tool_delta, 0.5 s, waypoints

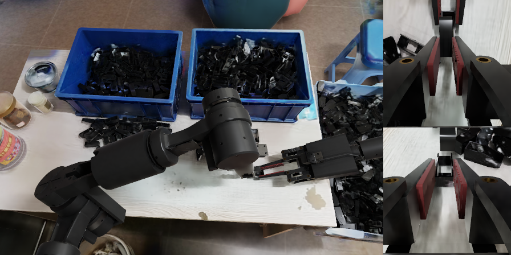R 166 730 211, -86 50 -6, -7 0 100, 18. L 118 693 211, 25 97 2, 6 0 -100, 13. Camera 754, -4 90 43, 100 5 0

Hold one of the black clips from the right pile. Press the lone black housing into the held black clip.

R499500500500500500482 L501501512500500500487
